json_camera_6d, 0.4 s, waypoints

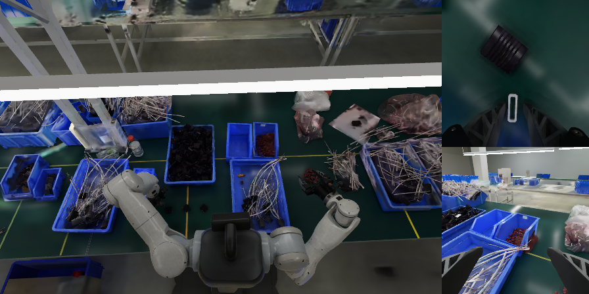R 421 140 1163, -41 -56 72, 90 -36 23, 82. L -353 321 1363, 1 56 83, -71 58 -39, 23. Camera 1321, -1 -56 -83
{"right": {"position": [0.421, 0.140, 1.163], "rotation": [-0.131, -0.742, -0.658, 0.903, -0.363, 0.229], "gripper": 0.082}, "left": {"position": [-0.353, 0.321, 1.363], "rotation": [0.700, 0.586, -0.407, -0.714, 0.582, -0.390], "gripper": 0.023}}

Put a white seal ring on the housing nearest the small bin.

{"right": {"position": [0.421, 0.140, 1.163], "rotation": [-0.131, -0.742, -0.658, 0.903, -0.363, 0.229], "gripper": 0.082}, "left": {"position": [-0.352, 0.321, 1.365], "rotation": [0.701, 0.587, -0.406, -0.713, 0.584, -0.387], "gripper": 0.020}}
